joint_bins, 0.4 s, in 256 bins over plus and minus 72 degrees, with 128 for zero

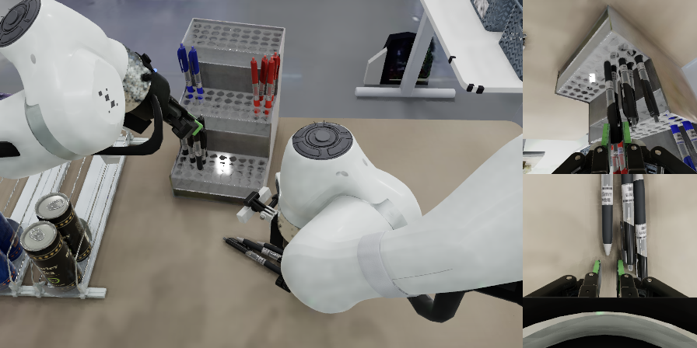R joints 22 5 20 -137 -4 143 -10, 368 -80 16, -1 -1 -100, 84 -55 0, 18. L joints -20 1 -6 -128 -36 160 -120, 580 111 176, 37 -45 -81, 81 59 4, 15. Camera 8 5 719, 65 -2 -76, 0 -100 2

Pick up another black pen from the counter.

129 131 128 131 127 127 129 51 128 128 128 128 128 128 128 0
